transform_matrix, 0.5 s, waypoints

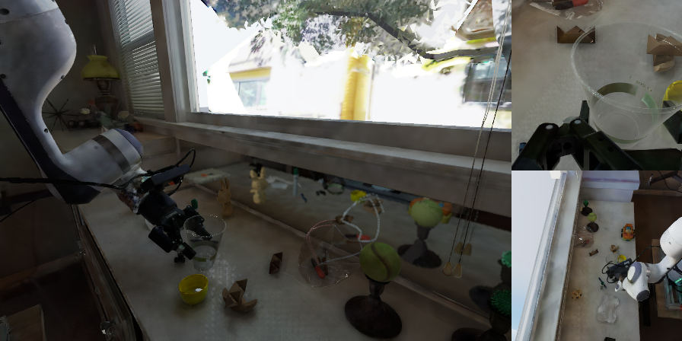R 444 30 62, 38 -69 -62, -86 -50 3, 70. Camera 208 -444 396, 63 72 -28, 75 -66 -2
matrix: 0.334 -0.863 0.378 0.444 -0.520 -0.503 -0.690 0.030 0.786 0.034 -0.618 0.062; gripper: 0.070

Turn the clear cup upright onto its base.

matrix: 0.253 -0.864 0.435 0.458 -0.432 -0.503 -0.748 0.031 0.866 0.001 -0.501 0.049
